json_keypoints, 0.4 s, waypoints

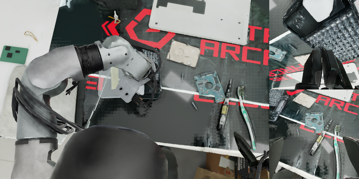R 173 -268 169, 73 38 -57, 41 -91 -7, 82. L 298 -16 69, 22 -20 -95, 55 83 -5, 3. Camera 106 -5 692, 22 4 -98, 17 -99 0
{"right": {"points": [85.5, -313.5, 237.5, 151.7, -222.2, 172.2, 193.9, -314.5, 165.0]}, "left": {"points": [271.1, 8.1, 183.8, 304.2, -6.3, 68.7, 291.6, -25.5, 69.8]}}

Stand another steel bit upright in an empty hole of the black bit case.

{"right": {"points": [85.5, -313.6, 237.6, 151.7, -222.3, 172.2, 193.9, -314.7, 165.1]}, "left": {"points": [271.0, 9.6, 175.3, 303.7, -5.4, 60.4, 292.6, -22.0, 61.1]}}
